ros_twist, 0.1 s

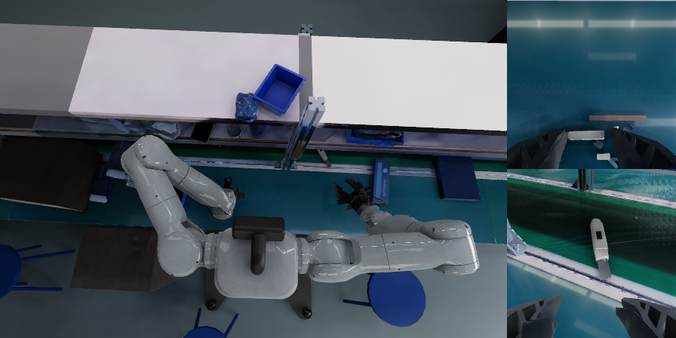R 304 -369 85, 79 36 -50, 42 -91 0, 47. L 255 127 15, 37 0 -93, 0 -100 0, 33. Camera 15 9 1160, 30 1 -95, 5 -100 0

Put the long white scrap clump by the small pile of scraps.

right_twist: {linear: {x: 0.000, y: 0.000, z: 0.000}, angular: {x: 0.00, y: 0.00, z: 0.00}}
right_gripper: {position: 0.048}
left_twist: {linear: {x: -0.006, y: -0.001, z: 0.060}, angular: {x: 0.00, y: 0.00, z: 0.00}}
left_gripper: {position: 0.031}
